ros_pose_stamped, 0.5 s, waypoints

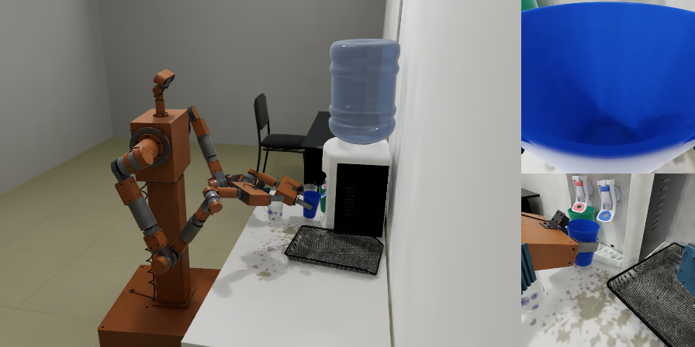R 508 -211 210, 77 60 -24, 61 -79 0, 88. L 659 -15 98, 91 -11 -41, -15 -99 -7, 71. Base. Camera 643 -1913 922, -10 93 -34, 99 11 0
right_pose: {position: {x: 0.5082, y: -0.2113, z: 0.2103}, orientation: {x: -0.744, y: -0.257, z: -0.584, w: 0.199}}
right_gripper: {position: 0.0880}
left_pose: {position: {x: 0.6587, y: -0.0154, z: 0.0977}, orientation: {x: 0.836, y: -0.082, z: 0.543, w: 0.013}}
left_gripper: {position: 0.0707}
base: {forward: 0.0000, left: 0.0000, turn_left: 0.000}

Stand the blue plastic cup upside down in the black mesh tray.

right_pose: {position: {x: 0.5080, y: -0.2113, z: 0.2105}, orientation: {x: -0.744, y: -0.257, z: -0.584, w: 0.199}}
left_pose: {position: {x: 0.6499, y: -0.0079, z: 0.1095}, orientation: {x: 0.806, y: -0.077, z: 0.585, w: 0.053}}
left_gripper: {position: 0.0666}
base: {forward: 0.0000, left: 0.0001, turn_left: 0.000}
